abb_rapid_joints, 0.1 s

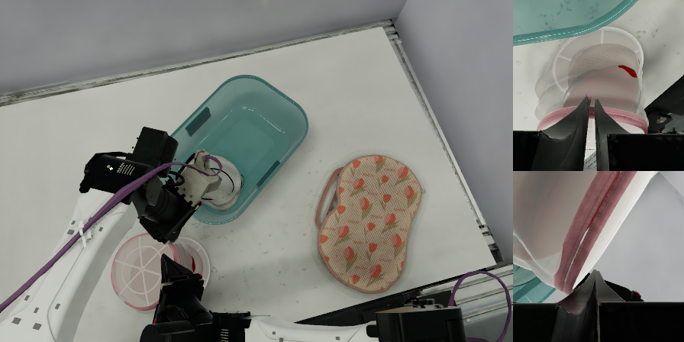R joints 78 112 74 -5 33 -97, 227 155 130, 66 47 -58, 5 74 67, 0. L joints -29 109 92 -73 14 30, 279 133 119, -11 -19 -97, -84 -51 20, 9. Camera 141 -3 792, 32 -8 -94, -25 -97 0
T_ROB_R: MoveAbsJ [78.3,112.4,73.6,-4.7,32.9,-97.3], vmax, fine, tool0;
T_ROB_R: g_MoveTo 0.0;
T_ROB_L: MoveAbsJ [-29.0,109.4,92.3,-73.2,13.8,30.0], vmax, fine, tool0;
T_ROB_L: g_MoveTo 8.7;

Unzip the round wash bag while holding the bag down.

T_ROB_R: MoveAbsJ [78.3,115.1,70.6,-1.0,31.6,-96.7], vmax, fine, tool0;
T_ROB_L: MoveAbsJ [-28.8,109.1,92.2,-69.9,13.8,29.5], vmax, fine, tool0;
T_ROB_L: g_MoveTo 0.0;
